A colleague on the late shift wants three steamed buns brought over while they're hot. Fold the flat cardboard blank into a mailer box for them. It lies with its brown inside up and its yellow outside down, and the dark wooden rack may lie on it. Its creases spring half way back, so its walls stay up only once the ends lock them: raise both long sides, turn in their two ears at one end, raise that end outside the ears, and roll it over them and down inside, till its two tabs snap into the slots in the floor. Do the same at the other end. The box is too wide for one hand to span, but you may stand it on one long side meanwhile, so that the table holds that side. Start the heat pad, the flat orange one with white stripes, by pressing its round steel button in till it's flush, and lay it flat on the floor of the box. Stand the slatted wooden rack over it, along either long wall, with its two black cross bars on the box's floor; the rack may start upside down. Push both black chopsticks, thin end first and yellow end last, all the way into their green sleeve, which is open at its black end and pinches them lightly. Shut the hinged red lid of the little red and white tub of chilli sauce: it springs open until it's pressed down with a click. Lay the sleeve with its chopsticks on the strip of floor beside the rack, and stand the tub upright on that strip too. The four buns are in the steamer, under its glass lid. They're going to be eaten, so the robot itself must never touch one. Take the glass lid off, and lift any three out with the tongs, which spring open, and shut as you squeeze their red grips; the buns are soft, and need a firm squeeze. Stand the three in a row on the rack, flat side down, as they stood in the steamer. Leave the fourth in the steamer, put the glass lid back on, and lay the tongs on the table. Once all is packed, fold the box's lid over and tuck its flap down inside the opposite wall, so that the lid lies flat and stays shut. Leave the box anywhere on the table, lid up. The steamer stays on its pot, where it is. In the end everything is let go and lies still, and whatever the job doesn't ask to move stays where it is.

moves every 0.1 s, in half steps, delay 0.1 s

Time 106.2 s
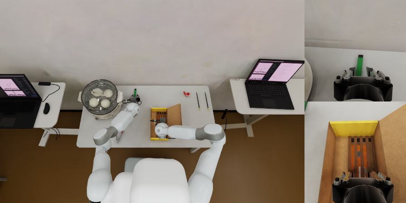C565 R516852361502590544600498498037e588735307 L455849433494562578600499508036e419765304

L497504509
L495504510
L495506512
L497506509
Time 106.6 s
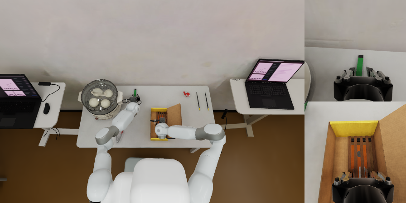C565 R516852361502590544600498498037e588735307 L454850435494562578600499508036e422765305

L495506510
L496504514
L497502516
L494504514
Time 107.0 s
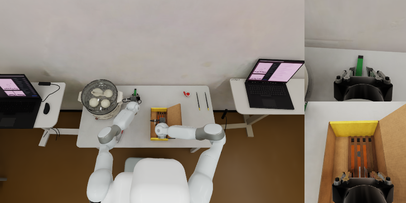C565 R516852361502590544600498498037e588735307 L454852437495562578600499508036e427764307

L494506514
L494506514
L494504508
L492504502
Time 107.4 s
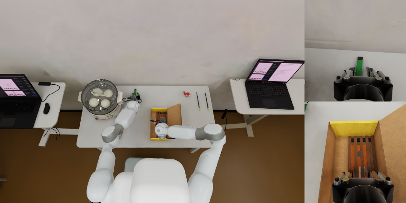C565 R516852361502590544600498498037e588735307 L455853439495562578600499508036e432763308

L494506502
L500506500
L498506501
L498506501
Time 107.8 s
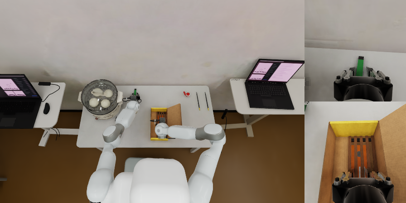C565 R516852361502590544600498498037e588735307 L454854440494562578600499508036e434763308

L498506501
L498506501
L498506501
L498506501
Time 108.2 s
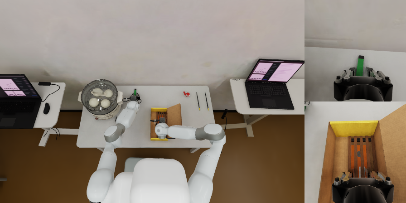C565 R516852361502590544600498498037e588735307 L454855440494562578600499508036e436763309

L497508499
L497510497
L500500500
L500500500500500500500
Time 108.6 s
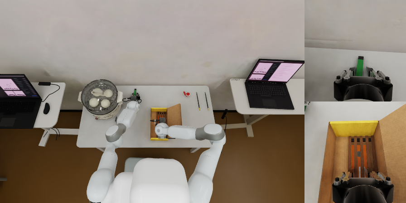C565 R516852361502590544600498498037e588735307 L454855441494561579600499508036e438763309

hold
hold
hold
hold
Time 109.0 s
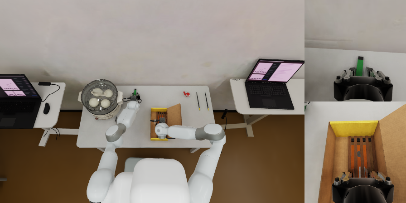C565 R516852361502590544600498498037e588734307 L454855441494561579600499508036e438763309

R500470500 L499500498498500501464
R500440500 L500498500498502501464
R498432507 L500496500498502501477
R501432508 L498496501499500503483
